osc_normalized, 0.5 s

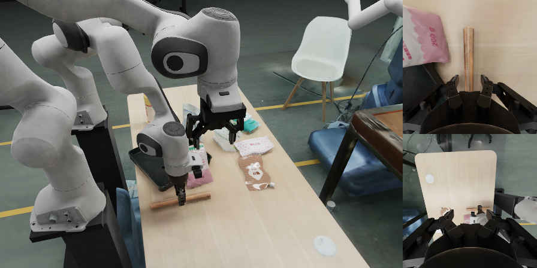R 403 -351 418, 0 0 -100, -100 2 0, 85. L 321 -199 39, 1 -1 -100, 0 -100 1, 57. Camera 232 -887 909, 19 75 -63, 97 -25 0

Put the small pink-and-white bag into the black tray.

[0.000, 0.000, 0.000, 0.000, 0.000, 0.000, -1.00, 0.421, 0.346, 0.459, -0.183, 0.344, -0.154, -0.34]
